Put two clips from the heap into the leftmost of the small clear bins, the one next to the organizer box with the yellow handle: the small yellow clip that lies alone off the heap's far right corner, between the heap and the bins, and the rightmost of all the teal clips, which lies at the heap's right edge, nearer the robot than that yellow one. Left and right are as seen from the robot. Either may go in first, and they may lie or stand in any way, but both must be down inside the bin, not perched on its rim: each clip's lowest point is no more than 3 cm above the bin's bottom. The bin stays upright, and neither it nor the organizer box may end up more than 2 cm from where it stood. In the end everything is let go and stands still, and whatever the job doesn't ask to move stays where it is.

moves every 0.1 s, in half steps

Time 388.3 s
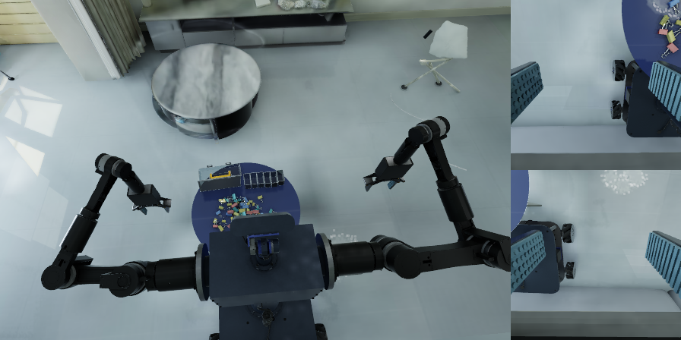C559 R615769386499600500599501510085 L386794373501600499600499508086

R498504506
R494510526500496498500 L496502496
R484524551502488494500 L496502496
R472540572503482492500
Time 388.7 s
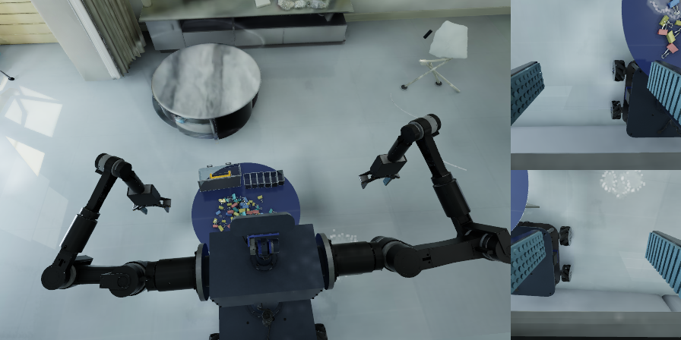C559 R612773393501600501599499517085 L386794373501600499600499508085

R457558587503478490500 L498502496
R440576597503472490500 L498502496
R419596602503466490500
R397618598503462492500
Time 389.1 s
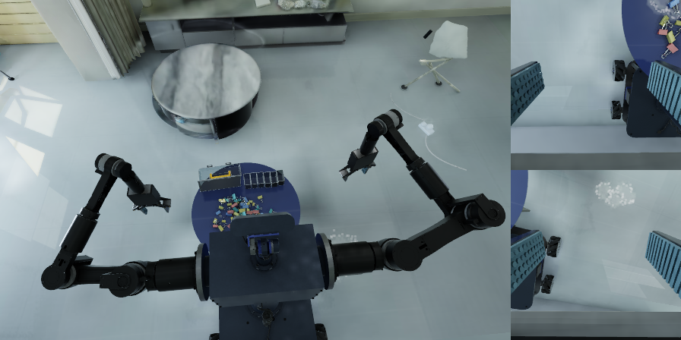C559 R598790414507600505592492538085 L386794373501600499600499508085

R374636586502456496500
R354650566500452500500
R336658542500452502500
R320660515501452506500
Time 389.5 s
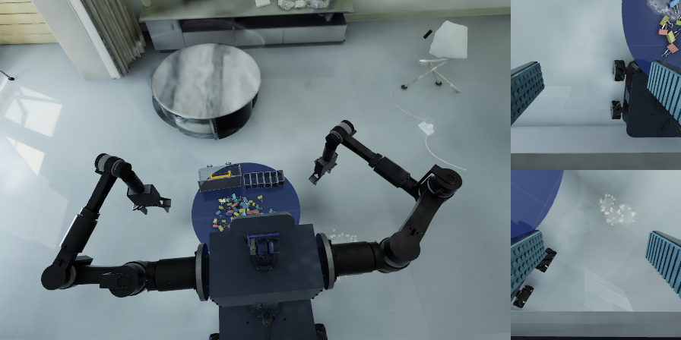C559 R566821426504600508574492567085 L386794373501600499600499508085

R310654488501452510500
R312642464501456514500
R320624447499460514500
R339602436499466514500
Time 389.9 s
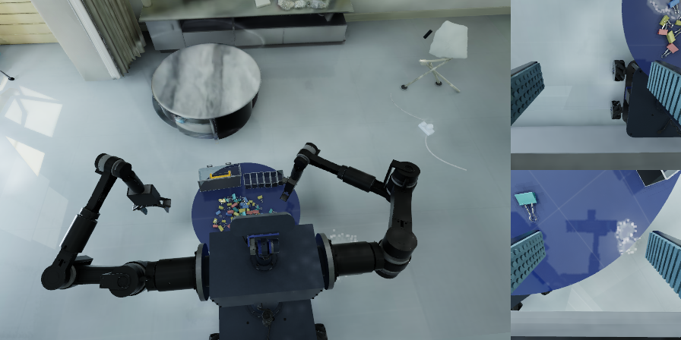C559 R528849418491599508550497587085 L386794373501600499600499508085

R365576436499472514500
R402552450499480510500
R442530471499490506500
R479512490
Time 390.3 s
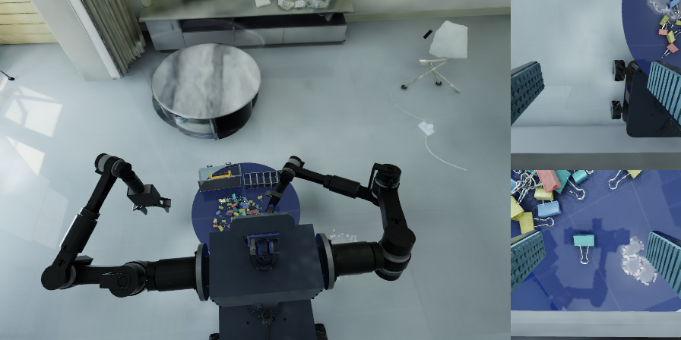C559 R510858409483598506539501592085 L386794373501600499600499508085

hold
R502500504
R502500504
R502500504
hold
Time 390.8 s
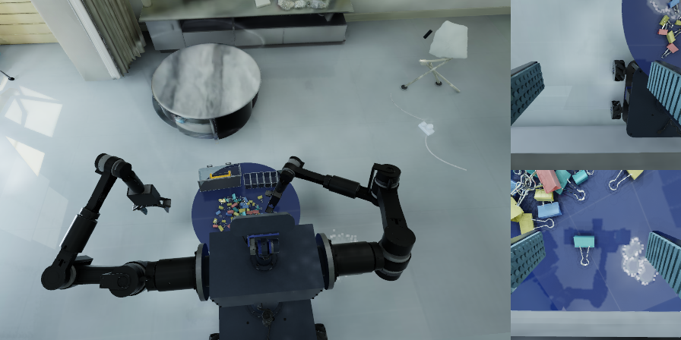C559 R510858409483598506539501592085 L386794373501600499600499508085

hold
hold
R498506498502500500460
R497512494502500500460
R497516490500500500466
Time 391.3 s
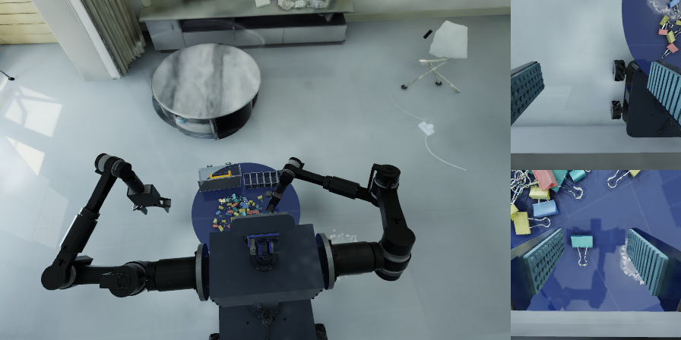C559 R510860409484598507539500592048 L386794373501600499600499508085

R495516490500500500485
R493520489
R493522489500500500505
R495522490
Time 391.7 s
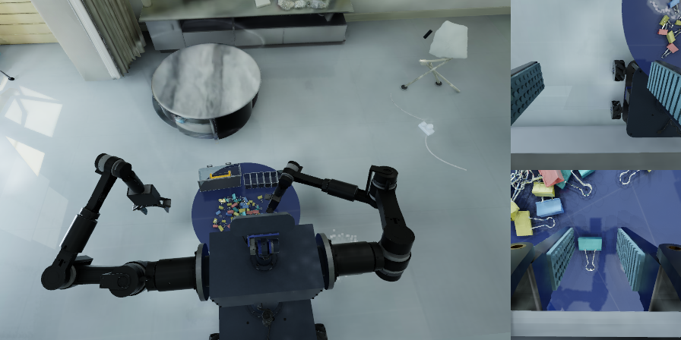C559 R509864407484598507539500592039 L386794373501600499600499508085

R499524494
R498520498
R500516498
R500508498500500500471
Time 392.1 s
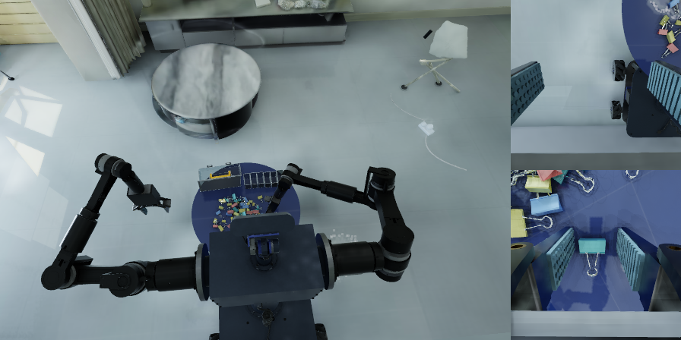C559 R509868406484598507539500592036 L386794373501600499600499508085

R500502498500500500471
R500484500505504508479
R500468500513508517488
R499458510518512522488
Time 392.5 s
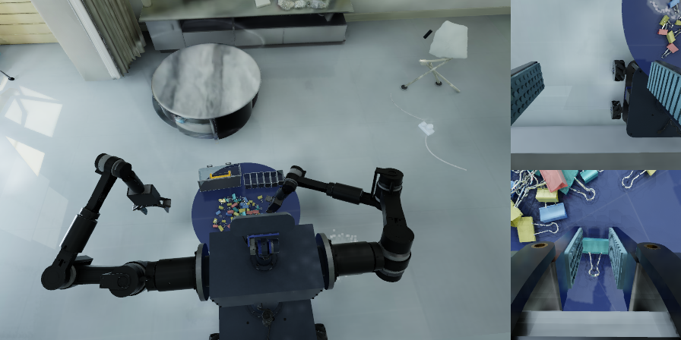C559 R508863406476596514543498590024 L386794373501600499600499508085

R495452518520514526488
R485456531520514526490
R477462540520514526490
R466458547522512528490
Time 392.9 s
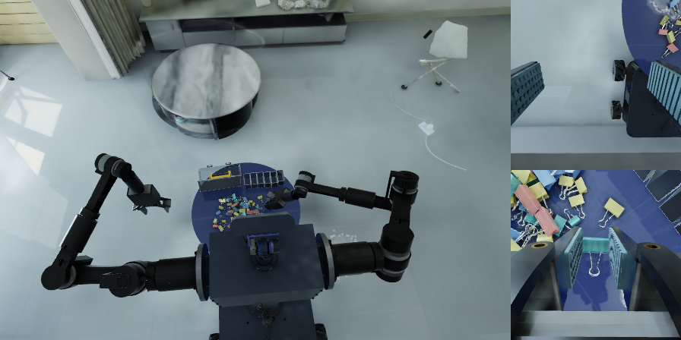C559 R503854413460586531553494584024 L386794373501600499600499508085

R464456551522512528490
R463456553522512526490
R461454553522512526490
R459454553522512526490
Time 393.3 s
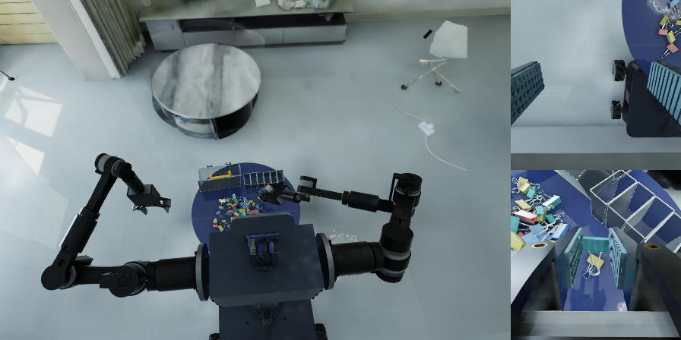C559 R495844425448571548563493577024 L386794373501600499600499508085

R459456553522512526490
R460456551522512526490
R458454551522512526490
R460458549522512526490
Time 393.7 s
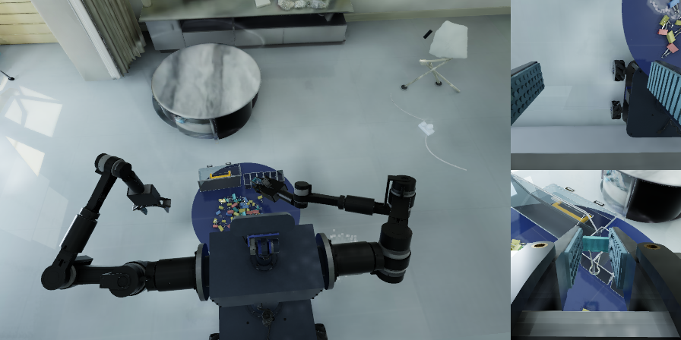C559 R487834436442551564572496569024 L386794373501600499600499508085

R460460545522512524490
R467468535522512524490
R474472528522512526490
R485488511513506513490
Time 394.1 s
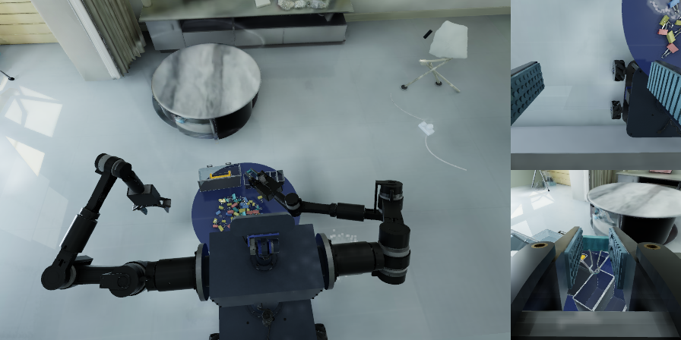C559 R481828443441530575579501562024 L386794373501600499600499508085

R492498499
hold
hold
hold
R499510506
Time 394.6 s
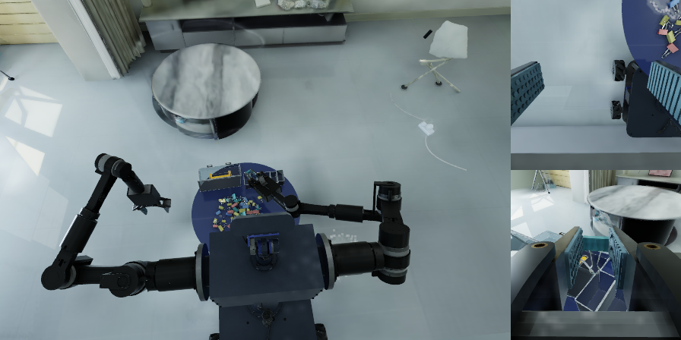C559 R481828444441529575579500562024 L386794373501600499600499508085

R496534522502502502490
R491564537
R485586535
R484592525
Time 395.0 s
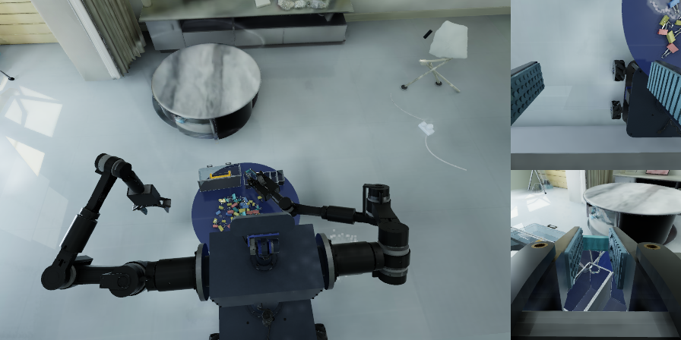C559 R480842451442528576580501561024 L386794373501600499600499508085

R487582513
R490554503498498496490
R494522498
hold
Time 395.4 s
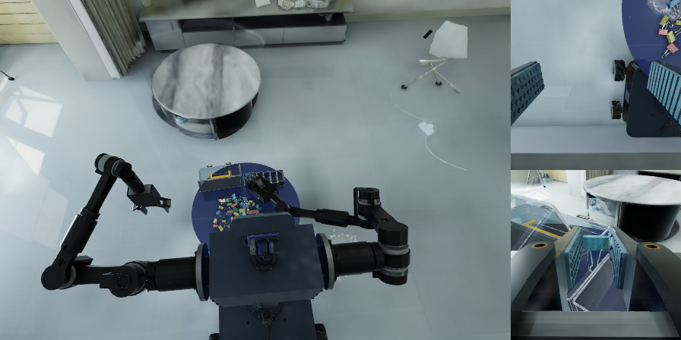C559 R479852452442530576579499561024 L386794373501600499600499508085

hold
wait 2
R494498498
R491498493
R492498495500500502514
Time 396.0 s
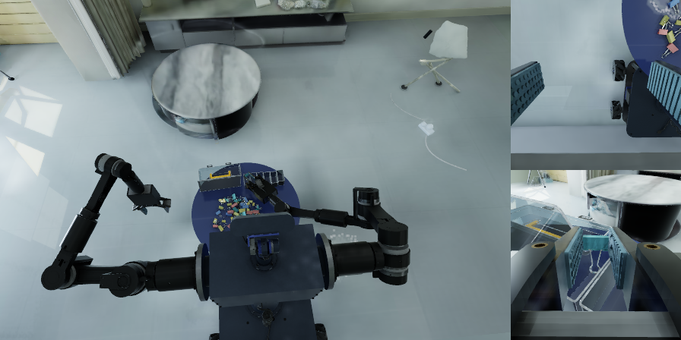C559 R477852452442530575579500561024 L386794373501600499600499508085

R498500498500500500508
R500500500500500500506
hold
hold
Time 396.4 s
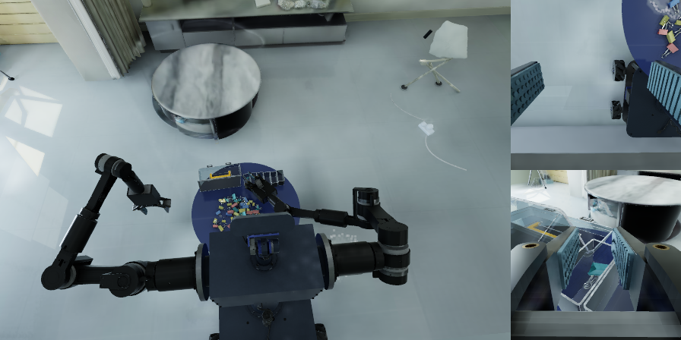C559 R477851451441530575579501561030 L386794373501600499600499508085

hold
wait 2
R504488494494502496500
R509478487487504491500
R513474483475508490512
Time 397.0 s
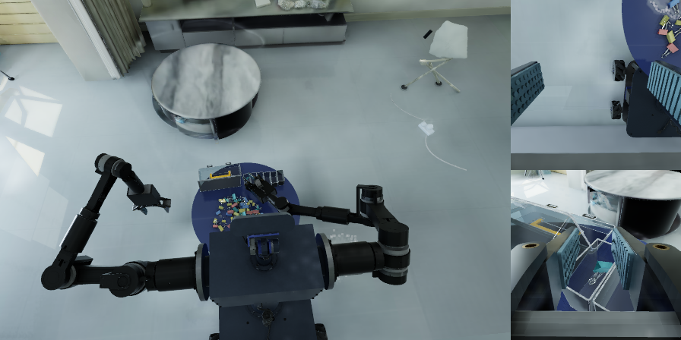C559 R478849449444538574580500560031 L386794373501600499600499508085

R522478482467510485512
R520478480465512485510
R520478480465512485500
R518476477465510483500
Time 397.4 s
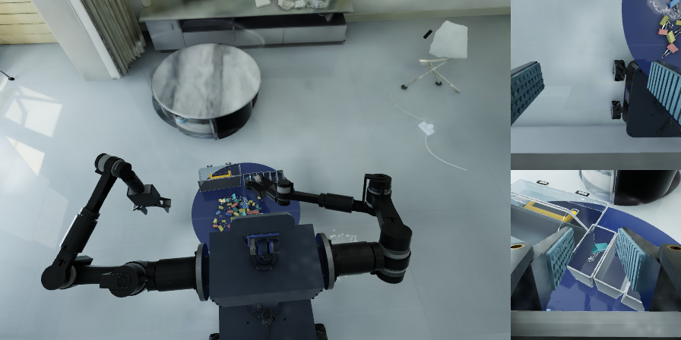C559 R482845444456562565584503553040 L386794373501600499600499508085

R520476480465510483500
R518476477465510483500
R516476477467510483500
R516476477467510483500
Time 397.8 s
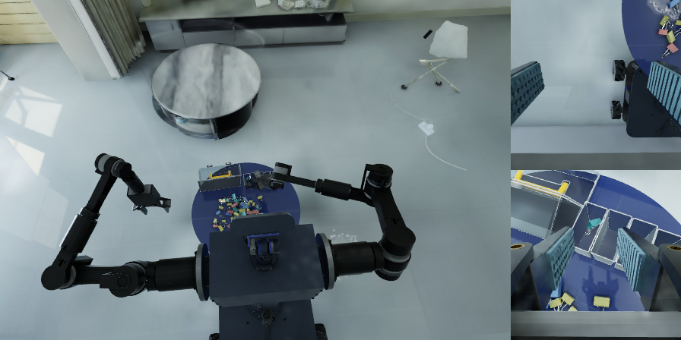C559 R487841439470581550588504546040 L386794373501600499600499508085

R516478477467510483500
R514480479467510483500
R510484481467510481500
R503488490481506490500
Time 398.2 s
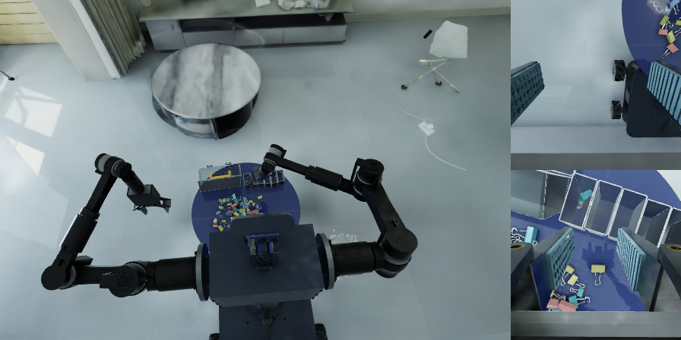C559 R490838435484593532592502540040 L386794373501600499600499508085

R494494496
hold
hold
hold
R506534495496500498500
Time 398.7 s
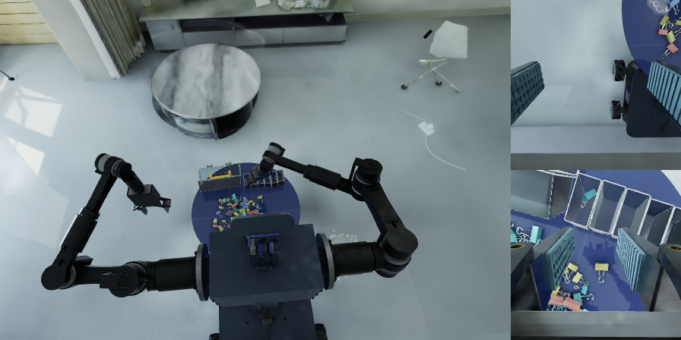C559 R490839435484594530592503539040 L386794373501600499600499508085

R522608476487502491500
R536662451479506486500
R529636444481504490500
R513562469490502495500
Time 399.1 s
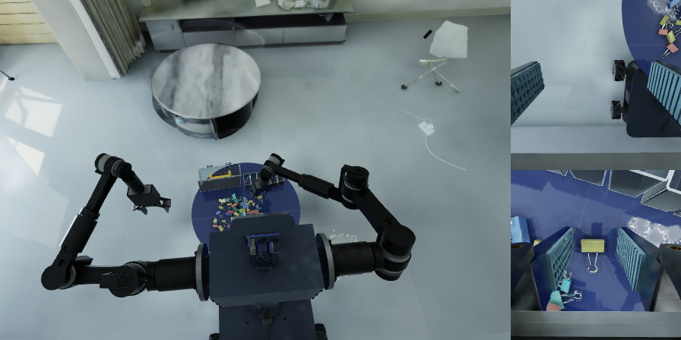C559 R496864427492598519593500537040 L386794373501600499600499508085

R501514492
hold
hold
hold
R498506504
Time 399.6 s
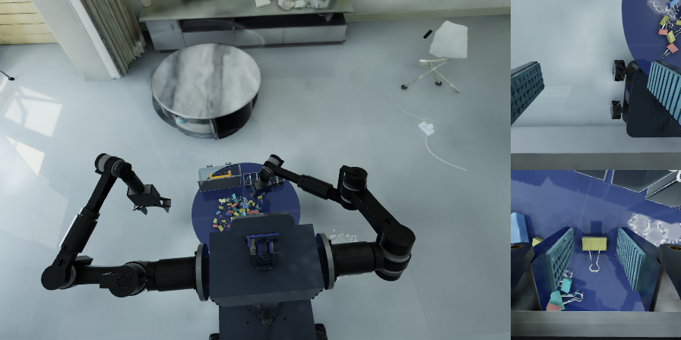C559 R496865427492598519593500537040 L386794373501600499600499508085

R496512506500498502500
R496514502
R500514500
R500508500500500500471
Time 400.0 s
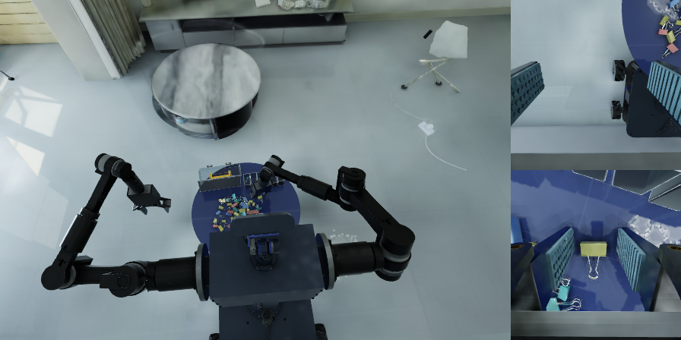C559 R495867428492598519593501537037 L386794373501600499600499508085

R498502500500500500471
R498484500510498505478
R500468500517496509489
R508454503525494512489
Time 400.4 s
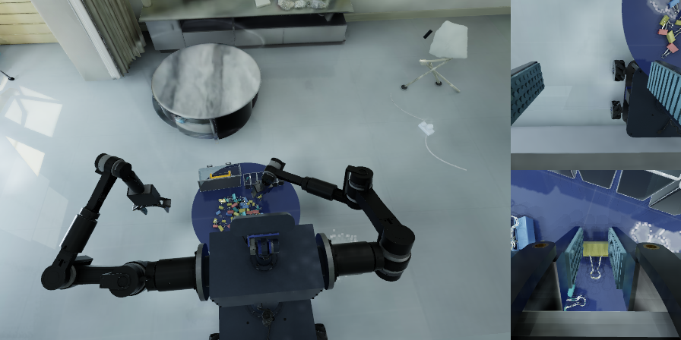C559 R494862427486595527592502539023 L386794373501600499600499508085

R506444502529492516489
R502442504531490517490
R501444508531492517490
R493450511529492516490
